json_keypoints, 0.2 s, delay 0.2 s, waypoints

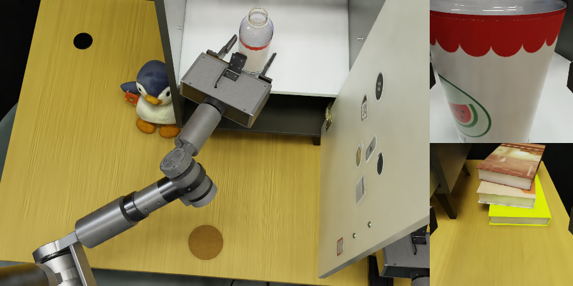R 364 -422 250, 92 1 -38, 1 -100 1, 80. L 616 -68 430, 89 -41 -21, -41 -91 2, 80. Camera 65 -35 1374, 35 3 -94, 8 -100 0
{"right": {"points": [253.4, -423.0, 296.6, 363.5, -372.0, 249.9, 364.9, -472.0, 251.1]}, "left": {"points": [508.8, -19.0, 454.9, 594.9, -113.5, 431.3, 636.1, -22.5, 428.9]}}

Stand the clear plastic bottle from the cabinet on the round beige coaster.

{"right": {"points": [254.4, -423.0, 298.5, 364.5, -371.9, 251.9, 365.9, -471.9, 253.0]}, "left": {"points": [520.5, -21.4, 454.8, 609.4, -109.1, 430.3, 644.7, -32.0, 429.3]}}
